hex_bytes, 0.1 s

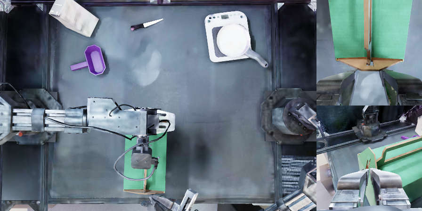R -18 661 -235, -83 37 41, 45 2 89, 0. L -37 657 -7, 0 100 0, -100 0 2, 30. Camera 852, -1 100 4, 100 1 0

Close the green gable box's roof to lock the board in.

7F581D812800800800FFF82F80380B800800800835
